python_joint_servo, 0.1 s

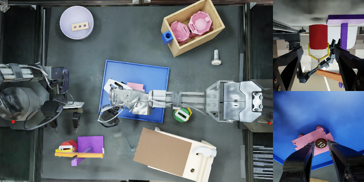R joints -3 41 -27 -7 79 -56, 52 45 42, 12 -8 -99, 56 83 0, 22. L joints 30 13 59 123 -82 -15, -99 278 76, -95 -1 -30, 1 -100 0, 60. Camera 0 -8 853, 7 3 -100, 1 -100 -3
right.servo_j([-0.044, 0.717, -0.467, -0.121, 1.375, -0.985])
right.gripper.move(0.022)
left.servo_j([0.529, 0.230, 1.032, 2.147, -1.434, -0.257])
left.gripper.move(0.060)

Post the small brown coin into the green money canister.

right.servo_j([-0.046, 0.712, -0.471, -0.114, 1.377, -0.989])
right.gripper.move(0.018)
